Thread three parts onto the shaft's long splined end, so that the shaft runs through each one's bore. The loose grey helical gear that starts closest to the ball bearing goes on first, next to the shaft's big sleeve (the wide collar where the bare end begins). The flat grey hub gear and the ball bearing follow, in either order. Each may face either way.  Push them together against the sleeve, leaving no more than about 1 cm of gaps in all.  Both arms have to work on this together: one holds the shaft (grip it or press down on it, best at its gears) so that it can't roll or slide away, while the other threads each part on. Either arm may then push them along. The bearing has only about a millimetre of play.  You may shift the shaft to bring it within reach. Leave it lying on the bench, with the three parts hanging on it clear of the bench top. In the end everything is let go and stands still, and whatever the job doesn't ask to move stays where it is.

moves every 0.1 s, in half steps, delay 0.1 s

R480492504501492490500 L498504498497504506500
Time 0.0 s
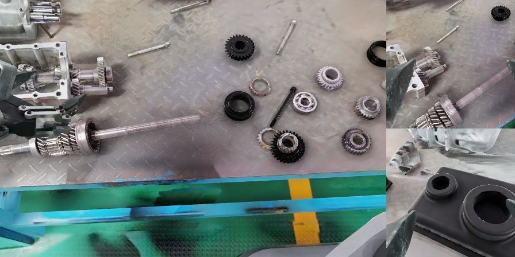C565 R734618338457558569584497554088e722591209 L451617323536556575590502456088e479597199

R459486510500486480500 L496510496495510512500
R418474519503472466500 L495514491492516517500e482450498
R392470522504464458500e517452508 L493520489490518521500e482440496
R371472522506458456500e519450512 L491524487488518523500
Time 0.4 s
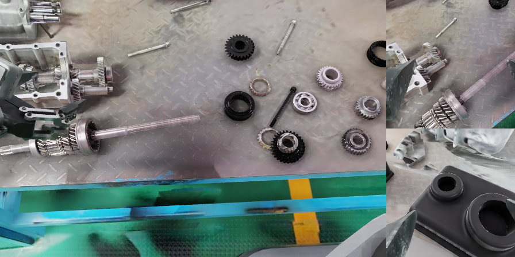C565 R725615341459564565575483564088e723588210 L451619322536561570585509448088e477592199

R366482518506456456500 L493522489490518523500
R364488518508454457500 L493518489490518523500
R360490517510454459500 L495518489490518523500e488450503
R360496513510452461500 L497518492490520525500e488442501
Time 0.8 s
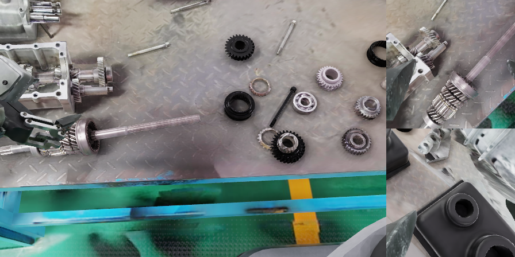C565 R700612345462573557545461580088e727581215 L449623319533572561576518437088e474585201

R362500511509450463500 L495522487488520525500
R369504510509450463500 L495522489490520523500
R373508510509450465500 L497520490490520523500
R377510507507450465500 L499518490490520523500e494458503
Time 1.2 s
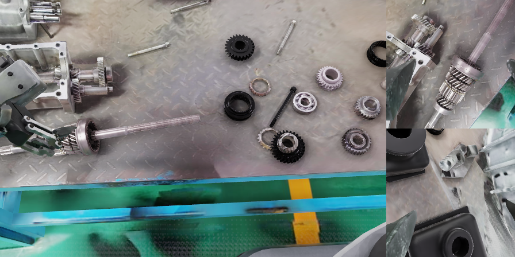C565 R675612348465579550505449586088e733576229 L448627317527582551563525426088e472577202

R383514505505448464500 L499516492490520523500e494452503
R389518504505448464500 L497522490490520523500
R393518504505450464500 L497520492490520523500
R394522500505450464500 L497518492490520523500
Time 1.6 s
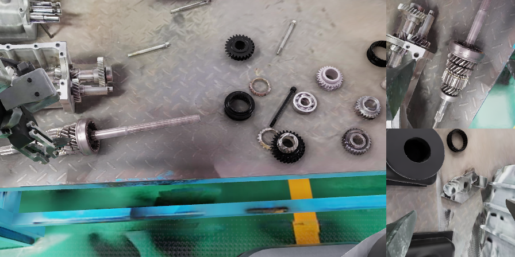C565 R656614350470585544469448579088e738570250 L447631315521588543549528418088e470571203

R396524500505448464500 L499518492490520523500e497472506
R394530500505448464500 L499520490490520523500e498472504
R391534502505448466500 L499520490490520523500
R383542501505448468500 L499518492490520523500
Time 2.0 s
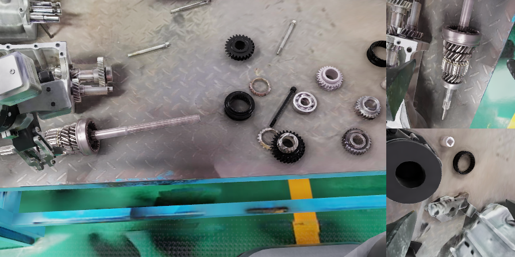C565 R634619352479590539428459556088e731562286 L445635313509594533531529409088e470567204

R379550501505448468500 L499518494490520523500
R374562498505450470500 L500516496492518519500
R373568500505454472500e363448632 L502514496495514516500
R380580499506456474500e353448613 L502508498497508508500
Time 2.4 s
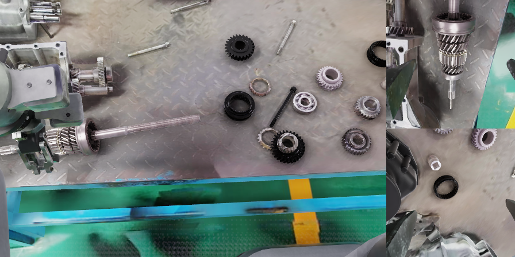C565 R609629353485592537407474525088e711556316 L444639311498596527515527405088e469566205

R391582506510460475500 L504504498
R401596501509464473500
R406608499507464472500e337500567
R432598496506472478500e369500544
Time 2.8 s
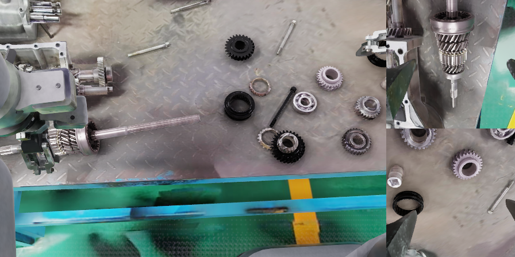C565 R590642354489591540401488501088e686551333 L444639311497596526512526404088e469565205

R462578500508480483500
R486544499503492490500
R496518498
hold
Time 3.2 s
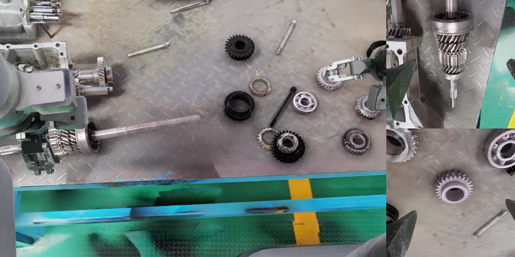C565 R580657354494590542401500486088e666552340 L444639311497596526512526404088e469565205

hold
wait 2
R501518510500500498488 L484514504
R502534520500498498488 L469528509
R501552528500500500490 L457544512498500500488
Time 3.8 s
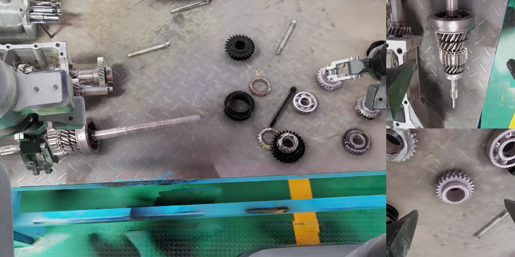C565 R580659355494590542401500485083e665553340 L442641312497596526512527404088e469565206

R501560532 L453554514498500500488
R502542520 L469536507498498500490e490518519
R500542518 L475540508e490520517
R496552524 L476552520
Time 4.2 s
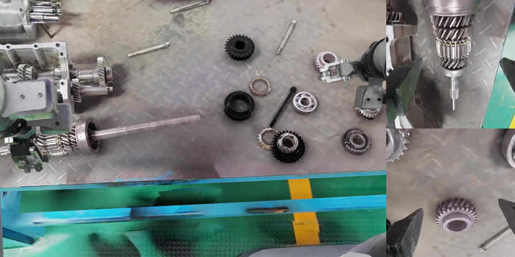C565 R580668360494590542401500486076e664558341 L435649314497597525512525404077e466566210

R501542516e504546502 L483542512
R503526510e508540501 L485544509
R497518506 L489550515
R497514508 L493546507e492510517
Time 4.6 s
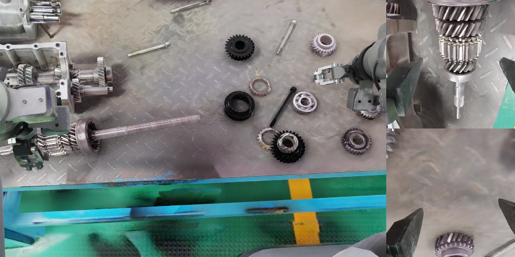C565 R580675363495591542401501486076e664565341 L432659317497596526513526404076e464568214

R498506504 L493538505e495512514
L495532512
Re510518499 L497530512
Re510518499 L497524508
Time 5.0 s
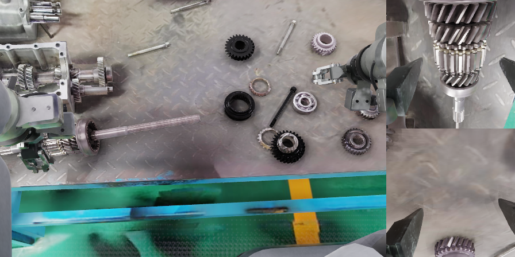C565 R579677364495591542401501486076e664566341 L431666318497597526513526404076e463569218

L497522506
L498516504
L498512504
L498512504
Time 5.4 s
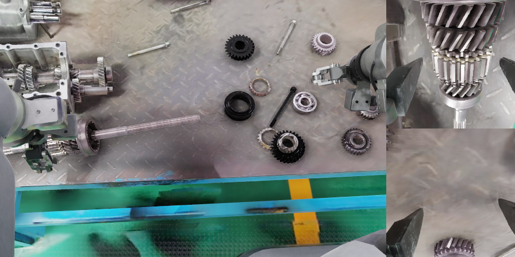C565 R579677364494591542401500486076e665568341 L431670320497597526512526404076e462568220

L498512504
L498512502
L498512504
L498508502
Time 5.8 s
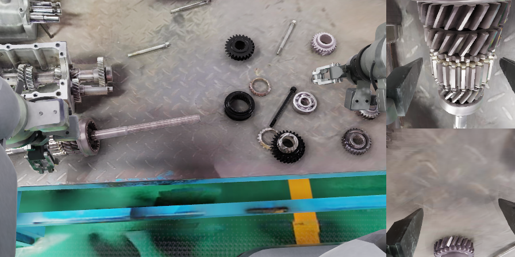C565 R579677364494591542401500486076e665568341 L431672320497597526512526404076e462568221

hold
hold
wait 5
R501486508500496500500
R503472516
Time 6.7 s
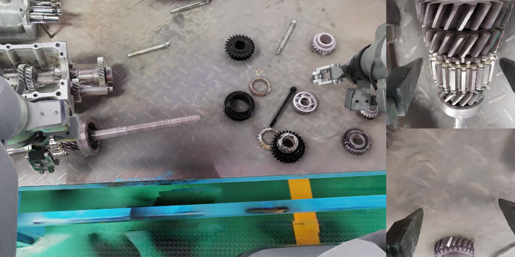C565 R579676364494591542401501485076e665567341 L431673320497597525512526404076e461568222

R502450540
R501440554504498500500
R503438573506502503500
R503444575504504502500e518480496
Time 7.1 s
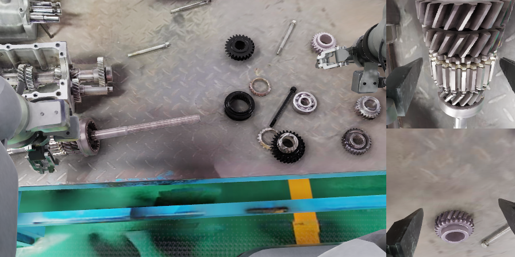C565 R580669369494591542402501483076e668563341 L431673320497597525512526404076e461568222

R504462565500504502500
R501480550498504500500
R499494528
R497496514
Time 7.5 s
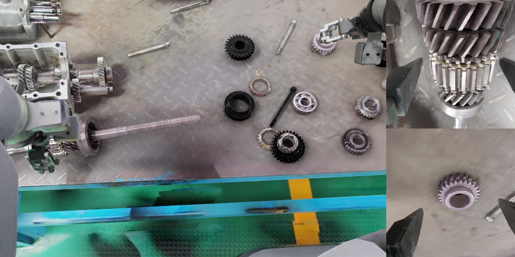C565 R581662381495591542401501485076e670561340 L431673320497597525512526404076e461568222

R496498502
R496498502
R496498502
R496498502
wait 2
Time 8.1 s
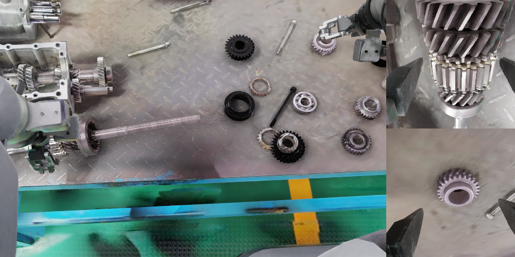C565 R581662382495590542401501485076e669561340 L431673320497597525512526404076e461568222

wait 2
R499512506
R499526512
R501542516498502500500
R501548514
R503536512
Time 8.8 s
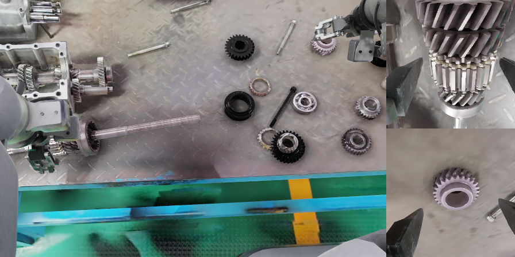C565 R580666385494591542401500486076e668563341 L431673320497597525512526404076e461568222

R503530508
R501526508e500526500
R501526506e500528500
R502524502
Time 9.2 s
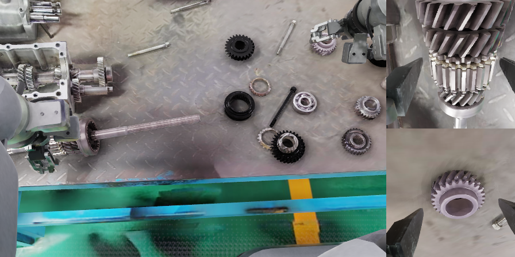C565 R580672387494591542401500486076e667567341 L431673320497597525512526404076e461568222

R502518504
R500514504
R502514504
R502516504
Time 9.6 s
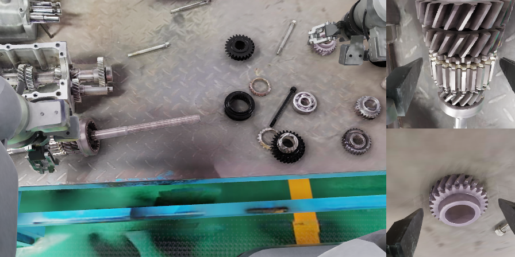C565 R580674389494591542401500486076e666569341 L431673320497597525512526404076e461568222

R502516502
R502512500
R502508498
R502506498
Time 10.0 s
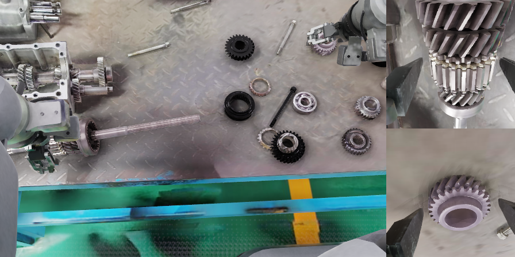C565 R580676389494591542401500486076e666570341 L431673320497597525512526404076e461568222

R502506498
R502504498
hold
hold
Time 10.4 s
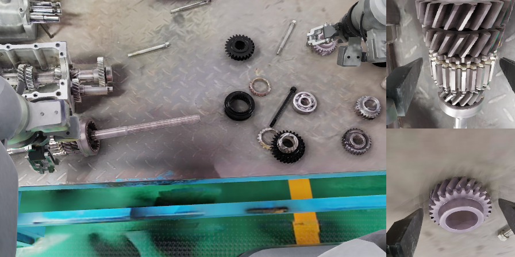C565 R580676389494591542401500486076e666571341 L431673320497597525512526404076e461568222

hold
R500502500500500500460 L500500500500500500460
R500500500500500500460 L500500502500500500460
R500500500500500500460 L500500500500500500460
R500500500500500500460 L500500500500500500460
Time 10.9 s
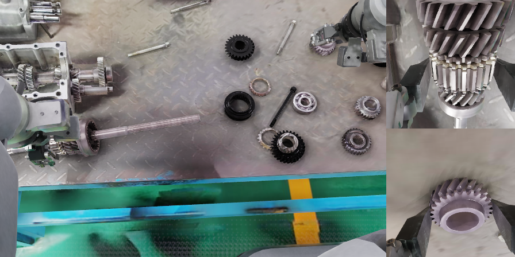C565 R580676389494591542401500486059e666571341 L431673321497597525512526404056e461568222

R500500500500500500460 L500500500500500500460
R500500500500500500460 L500500500500500500460
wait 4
R500482496502496502490 L504498500
R499464492504494502490 L510496501
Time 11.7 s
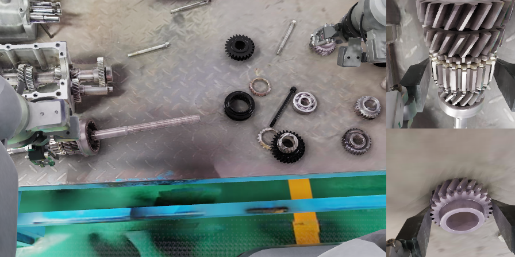C565 R580676389494591542401500485059e666570341 L431673321497597525512526404056e461568222

R499452486499500510490 L518496502
R496450484491506515490 L528498505
R497460484486510517490 L533498507
R495466486486510517490 L535496507
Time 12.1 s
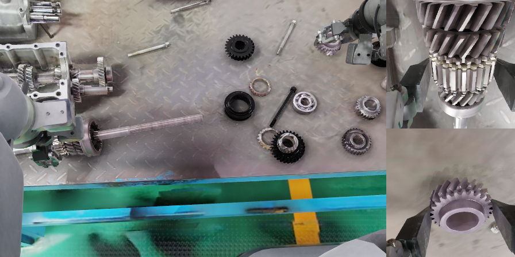C565 R580670385489592537401493487059e672568340 L432673320496597525513525404056e462568221

R496472484486512517490 L535496507
R496474484486512519490 L535496507
R496476480484512519490 L535496507
R498478478482512516490 L535496507
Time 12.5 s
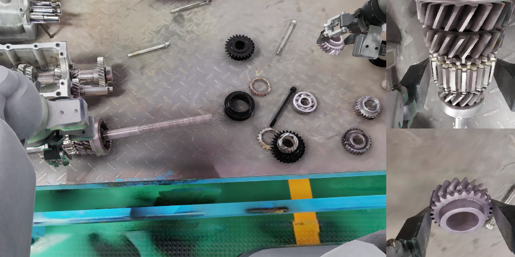C565 R579666380481594528402481496059e678568338 L437673321496597525513525404056e462568221

R494478477484512517490 L533496507
R494480477484512517490 L533496509
R496482476484514517490 L535496509
R496482476484514517490e529496487 L535496509
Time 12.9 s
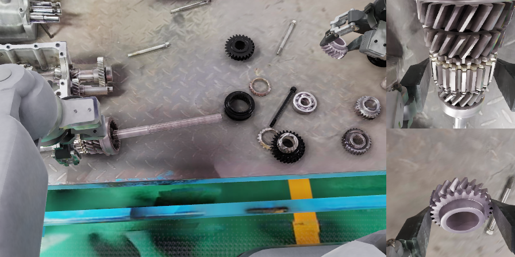C565 R579663375473594519405471507059e684569336 L442673321496597525513525404056e462568220

R496482474484512517490e527494486 L535496507502500498490
R498482476485512515490 L535496507
R498484478485514515490 L535496507
R494484475484514517490 L537496509
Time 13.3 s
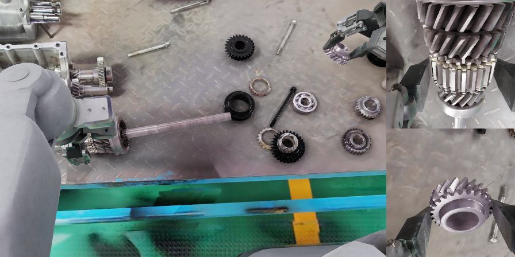C565 R579661369464593510409463520059e690570333 L447673321495597525514525404056e462568220

R496486474482514516490 L535496509
R496486474483514514490e525496486 L535496509
R496486476483514514490e521492488 L537498509
R498488476485514513490 L537498509
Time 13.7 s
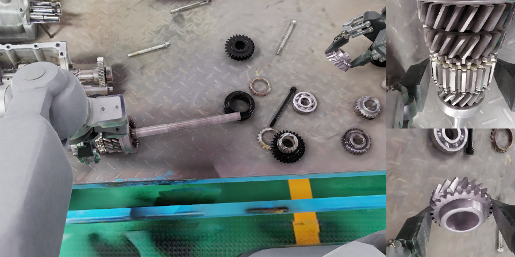C565 R578659364456590503416457532059e694571331 L451673322495597525514525404056e462568219

R500490478485514513490 L537498509
R497490472483514512490 L537496507
R494488473483514512490 L539498508
R494488473483514514490e519494488 L539498508
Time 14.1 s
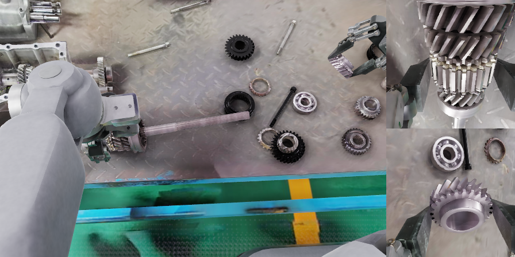C565 R577658358448585496424455547059e699572327 L456673323495597525515526404056e462568220

R494490475483514514490e519490488 L537498507
R500494478483514510490 L540498506500500498490
R498494478483514510490 L540498506
R496494476481516510490 L542498506
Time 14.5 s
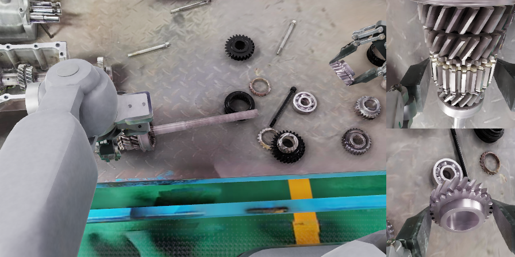C565 R576657353440580491433456560059e703572325 L460673323495597525516525405056e462568220

R496492476481516510490e515494489 L540498506
R494492477483514510490e513488491 L538498505
R498496478483514508490 L540498506
R498496478481516510490 L540498506
